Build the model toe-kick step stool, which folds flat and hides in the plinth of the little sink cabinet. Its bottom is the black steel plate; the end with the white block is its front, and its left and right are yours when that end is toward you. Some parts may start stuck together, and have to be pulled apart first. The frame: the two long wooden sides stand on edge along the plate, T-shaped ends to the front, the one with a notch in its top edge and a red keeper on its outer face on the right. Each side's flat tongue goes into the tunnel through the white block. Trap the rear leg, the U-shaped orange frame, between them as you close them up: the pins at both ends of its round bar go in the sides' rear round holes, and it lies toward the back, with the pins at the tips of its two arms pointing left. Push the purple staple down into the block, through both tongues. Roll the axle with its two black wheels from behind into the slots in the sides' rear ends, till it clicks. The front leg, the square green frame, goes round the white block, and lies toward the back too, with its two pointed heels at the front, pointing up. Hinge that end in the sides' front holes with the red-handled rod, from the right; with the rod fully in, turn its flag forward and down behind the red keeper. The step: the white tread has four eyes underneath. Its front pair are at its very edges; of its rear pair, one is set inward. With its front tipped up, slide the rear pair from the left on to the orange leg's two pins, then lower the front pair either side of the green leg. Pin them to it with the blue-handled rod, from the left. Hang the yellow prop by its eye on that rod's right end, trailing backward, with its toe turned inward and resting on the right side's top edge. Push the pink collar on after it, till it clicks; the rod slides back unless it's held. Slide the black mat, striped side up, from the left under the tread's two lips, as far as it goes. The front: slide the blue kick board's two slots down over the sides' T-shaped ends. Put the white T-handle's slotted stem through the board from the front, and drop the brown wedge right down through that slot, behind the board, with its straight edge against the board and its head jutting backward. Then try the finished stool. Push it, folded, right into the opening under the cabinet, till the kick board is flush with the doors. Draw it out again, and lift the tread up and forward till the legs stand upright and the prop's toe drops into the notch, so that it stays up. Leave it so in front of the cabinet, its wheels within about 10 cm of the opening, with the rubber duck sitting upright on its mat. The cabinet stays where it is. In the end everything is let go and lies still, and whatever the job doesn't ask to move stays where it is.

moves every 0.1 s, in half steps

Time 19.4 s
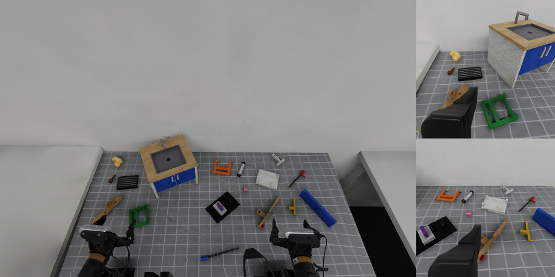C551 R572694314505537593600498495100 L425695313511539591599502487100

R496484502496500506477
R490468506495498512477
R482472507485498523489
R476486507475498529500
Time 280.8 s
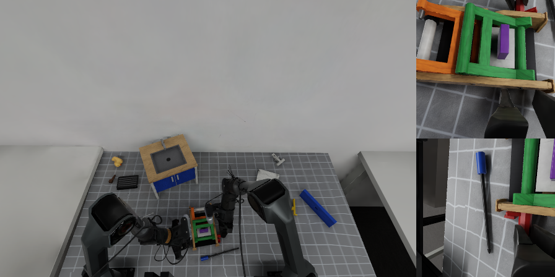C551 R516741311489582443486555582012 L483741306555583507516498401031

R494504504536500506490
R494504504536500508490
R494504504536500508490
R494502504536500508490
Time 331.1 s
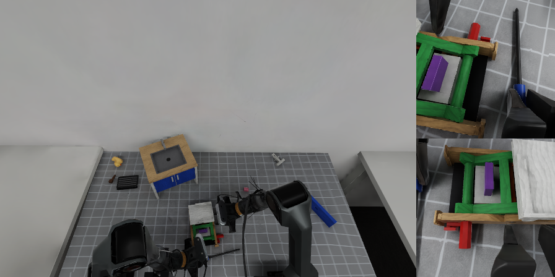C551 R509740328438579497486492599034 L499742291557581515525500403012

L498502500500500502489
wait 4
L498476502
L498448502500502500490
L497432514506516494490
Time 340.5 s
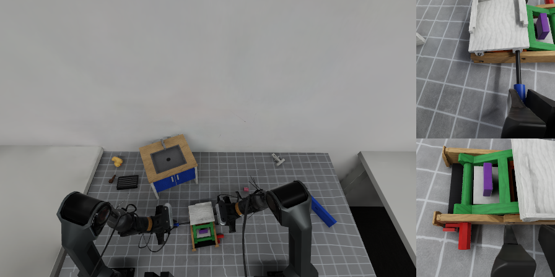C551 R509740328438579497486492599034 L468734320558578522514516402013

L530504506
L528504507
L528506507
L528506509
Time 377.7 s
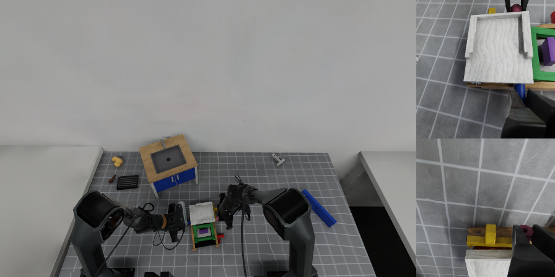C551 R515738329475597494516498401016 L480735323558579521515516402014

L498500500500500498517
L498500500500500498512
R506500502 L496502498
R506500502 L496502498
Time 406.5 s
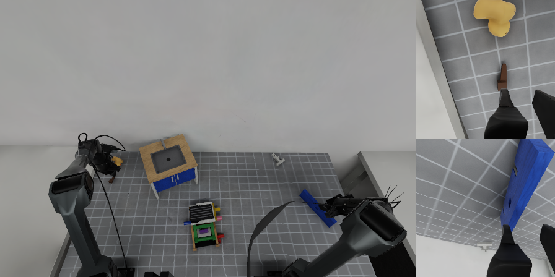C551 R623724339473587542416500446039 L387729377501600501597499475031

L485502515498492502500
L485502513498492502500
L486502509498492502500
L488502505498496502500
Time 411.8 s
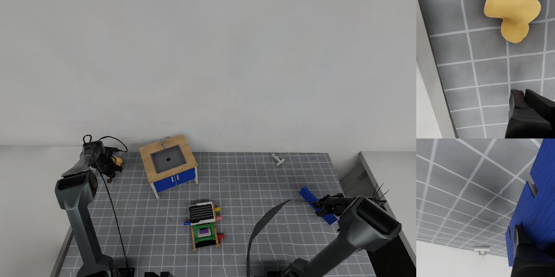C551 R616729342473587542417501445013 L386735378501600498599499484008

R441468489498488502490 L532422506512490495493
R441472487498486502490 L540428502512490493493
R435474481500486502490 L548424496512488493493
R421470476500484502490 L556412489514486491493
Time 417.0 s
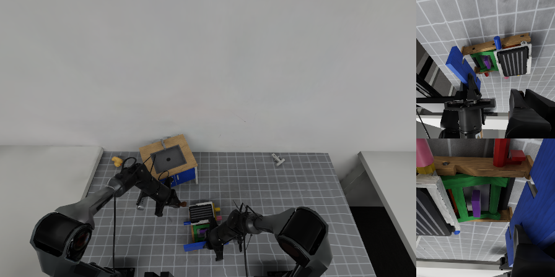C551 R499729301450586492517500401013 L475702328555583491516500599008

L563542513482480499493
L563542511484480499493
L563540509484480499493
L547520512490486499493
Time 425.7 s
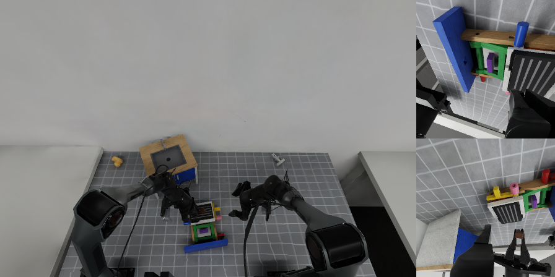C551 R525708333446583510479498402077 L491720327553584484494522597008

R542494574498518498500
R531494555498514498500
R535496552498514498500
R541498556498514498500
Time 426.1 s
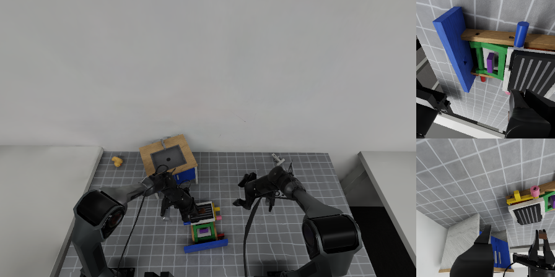C551 R531708343448584515469498405077 L491720327553584484494522597008

R551498568498518498500
R539496552498512498500
R542498548498512498500
R549498552498514498500
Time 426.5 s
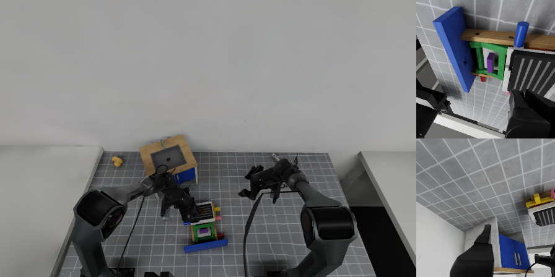C551 R539708352450585519461498408077 L491720327553584484494522597008

R559500559498518498500
R546498546498512498500
R546500546498512498500
R551502550498512498500
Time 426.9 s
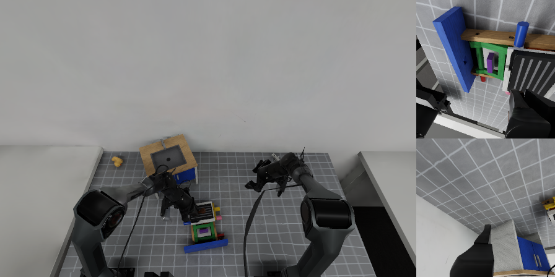C551 R547709361453585523452497412077 L491720327553584484494522597008

R559504559498516498500
R546502544498512498500
R546504544498510496500
R551506550498510496500
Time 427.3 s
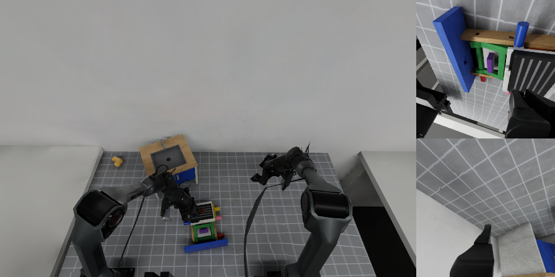C551 R555711370456586526445498416077 L491720327553584484494522597008

R559508559498512496500
R546506544498510498500
R546508544498508498500
R550512548496510496500
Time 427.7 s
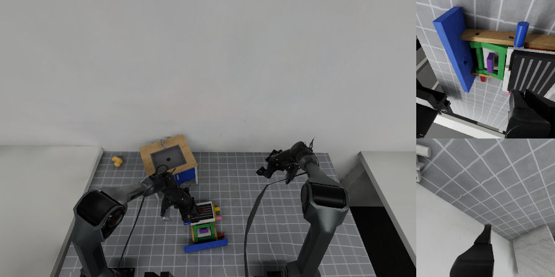C551 R563713378459587528440498420077 L491720327553584484494522597008

R559516557496512496500
R546510542498508496500
R548514540498508496500
R552516543498510496500
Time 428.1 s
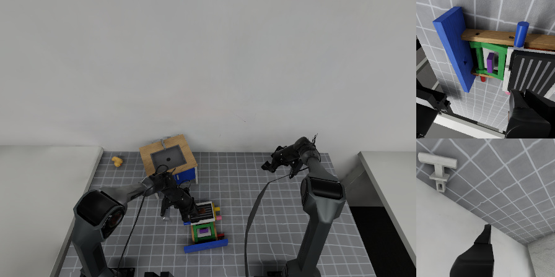C551 R571716386463588530435498424077 L491720327553584484494522597008

R563522551498512496500
R550514536498510496500
R552518531496510496500
R558522535496510496500
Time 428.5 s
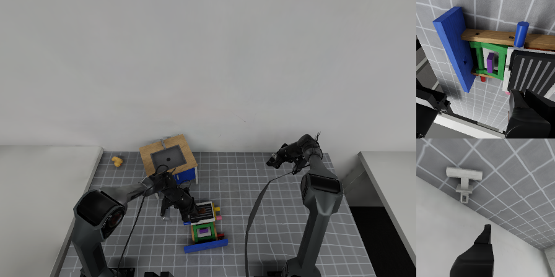C551 R579720393466589531430498428077 L491720327553584484494522597008

R564524539498512496500
R553518527498510496500
R547516520498508496500
R541514518498508496500
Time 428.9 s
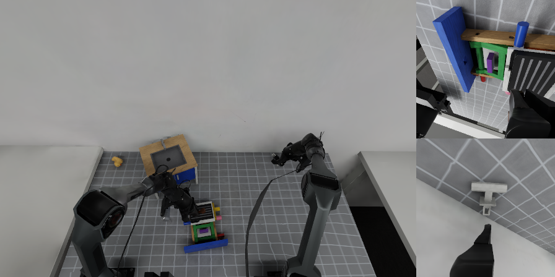C551 R587725398470590532426499433077 L491720327553584484494522597008

R539512516498506496500
R537510512498506496500
R530508508498504496500
R526504507498504498500
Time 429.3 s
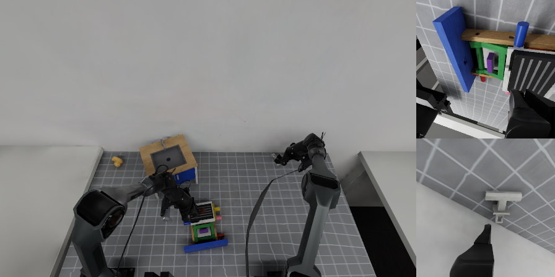C551 R592728401472590532424499435077 L491720327553584484494522597008

R522502507
R522502505500504498500
R520502505
R522502507500504496500
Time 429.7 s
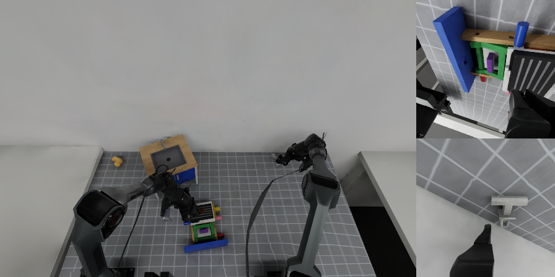C551 R594730401472591532423499437077 L491720327553584484494522597008

R518498507
R514496503
R510494501
R510492501
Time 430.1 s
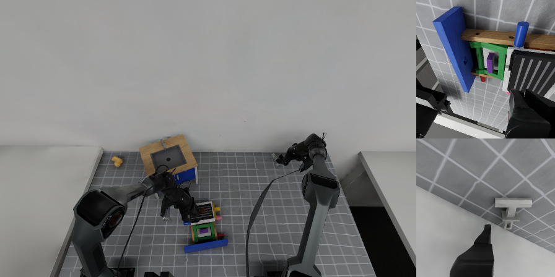C551 R595730402474591532422500437077 L491720327553584484494522597008

R508492502
R508492502
R506494500
R504496500
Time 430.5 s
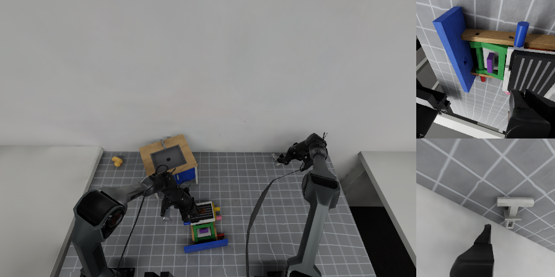C551 R596729402474591533422500438077 L491720327553584484494522597008

hold
hold
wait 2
R502522498
R504540496500500502500
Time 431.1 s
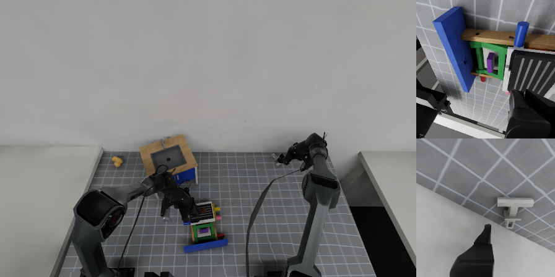C551 R596730402474591532422500438077 L491720327553584484494522597008

R504540496
R500544500
R496540504
R492534508
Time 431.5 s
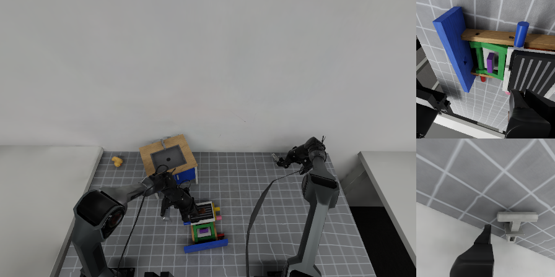C551 R597736401474591531422499438077 L491720327553584484494522597008

R490532508
R489528511
R487522513
R489514513
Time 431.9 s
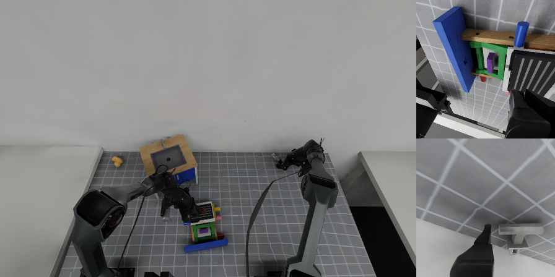C551 R597741401474592530421498438077 L491720327553584484494522597008

R489510515
R487512517
R485514517
R485512515
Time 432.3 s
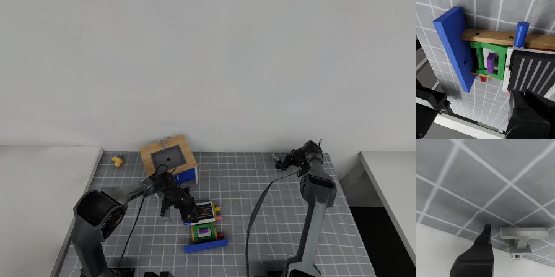C551 R597743402474592531421498438077 L491720327553584484494522597008

R489506513
R491502510
R490500508
R490502508
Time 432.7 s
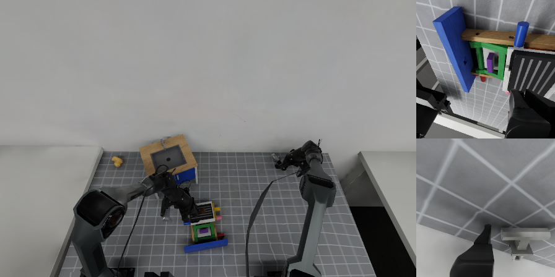C551 R597743402474591531421499438077 L491720327553584484494522597008

R490502508
R490502506
R492502504
R496502500
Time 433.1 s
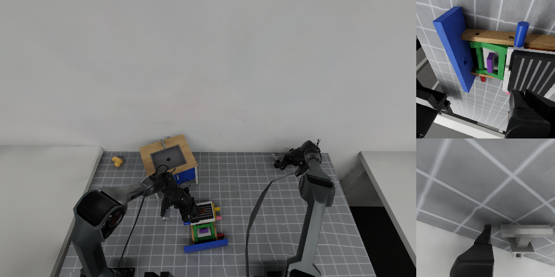C551 R596743403474591532421499438077 L491720327553584484494522597008

R500502498500498500460
R502500498500500500460
R500500498498500500460
R500500498498500500460
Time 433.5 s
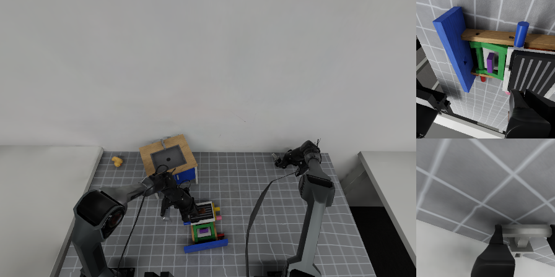C551 R595743403474591532422500438055 L491720327553584484494522597008

R500500498498500500460
R502500500500500500460
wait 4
R498476490
R495452480
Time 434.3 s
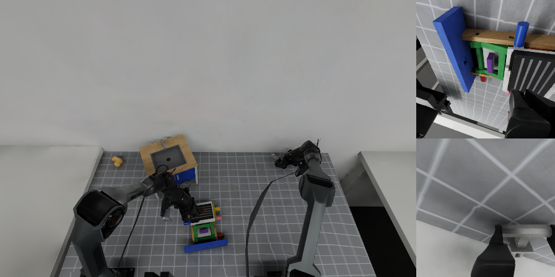C551 R595743403473591532422499438055 L491720327553584484494522597008

R468450470496492494490
R446454467496486490490
R432466461493480488490
R424478456491478486490
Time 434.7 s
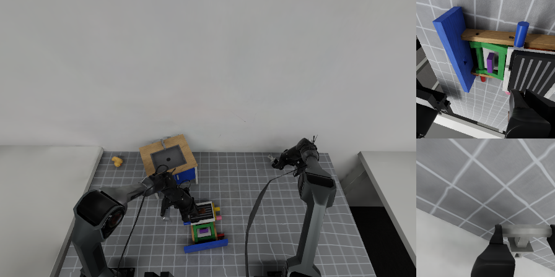C551 R587736396474593526427499432055 L491720327553584484494522597008

R428484454493478486490
R431484451495480484490
R456486466497486488490
R460486464497486488490
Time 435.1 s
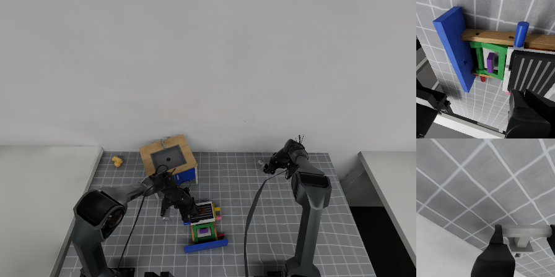C551 R575735389478596519436500423055 L491720327553584484494522597008

R454486456497482488490
R447484445497478486490
R460486460499484488490
R462488458499482488490
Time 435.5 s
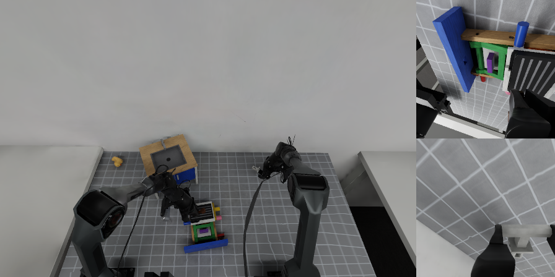C551 R567733381482597514444502417055 L491720327553584484494522597008

R461488450499480488490
R457488436499478486490
R468488454500484490490
R468488452500482490490
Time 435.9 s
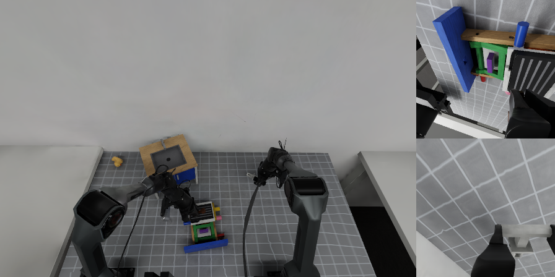C551 R560732372486598511454503411055 L491720327553584484494522597008

R467488444499478488490
R464488430499474486490
R473492449501480490490
R477492447501480490490
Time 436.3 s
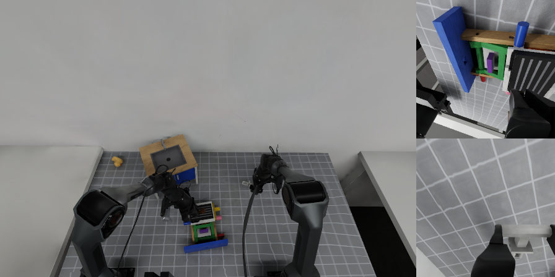C551 R555731362491599508466504406055 L491720327553584484494522597008

R477492439501478490490
R479492431501476488490
R481492447502480492490
R488494457502484492490
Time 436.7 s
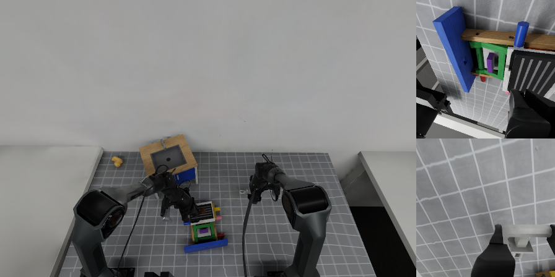C551 R551730353495600506477505403055 L491720327553584484494522597008

R492494460502486494490
R494496462502486494490
R496496466502488496490
R497496474504490496490
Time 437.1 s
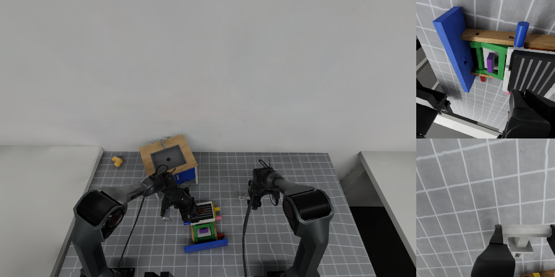C551 R550730347497600506484505401055 L491720327553584484494522597008

R499496478504490496490
R499496480502492496490
R499496480502492496490
R497496480502492498490
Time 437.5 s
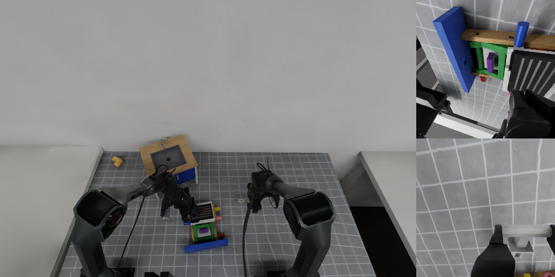C551 R549729344499600506488506401055 L491720327553584484494522597008

R499496482502492498490
R499498488
R502498494
R502498498502454494490
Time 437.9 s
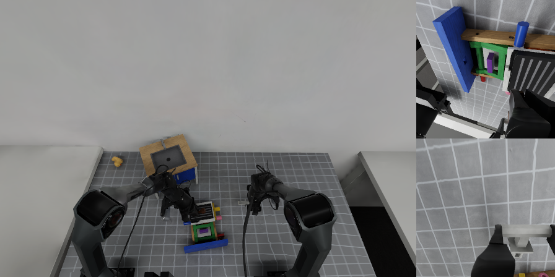C551 R549729342499600506492506400055 L491720327553584484494522597008

R502496498503410490490
R502496498503376488490
R502498496503364488490
R502498496503362486490
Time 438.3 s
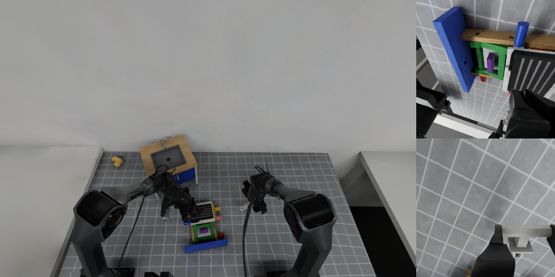C551 R549729342500600506553506416055 L491720327553584484494522597008

R502498498503360486490
R502496500503360486490
R502496500503360488490
R502496498503360488490
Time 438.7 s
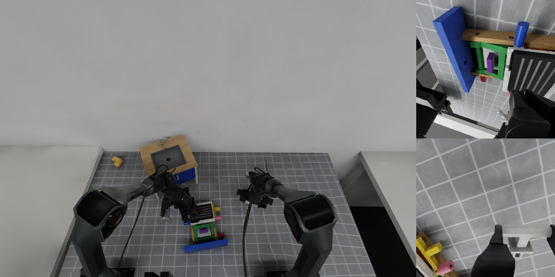C551 R548729342500600507597501478055 L491720327553584484494522597008

R502496498503360488490
R504496500503362488490
R504496502505362488490
R502496502505362488490
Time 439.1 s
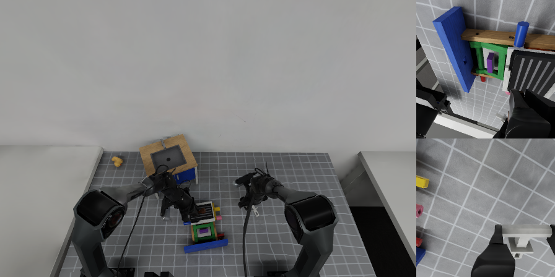C551 R547729342500600507584496554055 L491720327553584484494522597008

R502498502505362488490
R504496502503364488490
R504496500503364488490
R504496500503366490490
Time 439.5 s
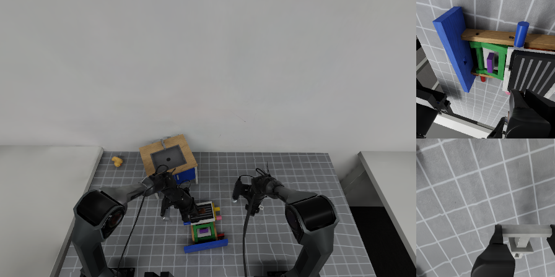C551 R547730341501600508520492598055 L491720327553584484494522597008

R502496502503366490490
R502496502504410494490
R502496502504454498490
R502496502504488500490
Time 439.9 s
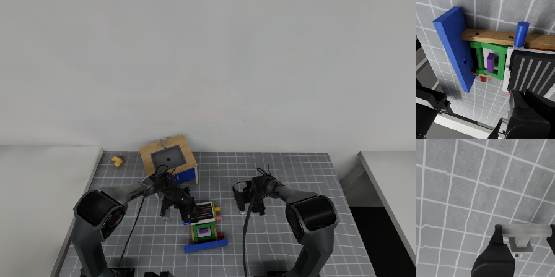C551 R548730341500600508471492595055 L491720327553584484494522597008

R502496502
R502496502
R504496502
R504498500
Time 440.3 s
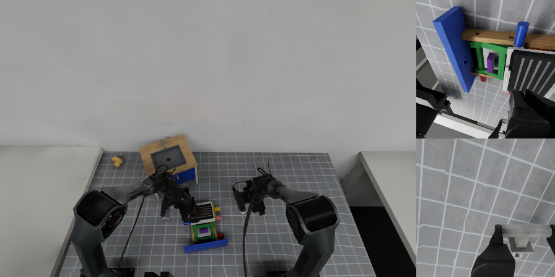C551 R548729341499600509471491595055 L491720327553584484494522597008

hold
hold
hold
hold
R500500500500456496490
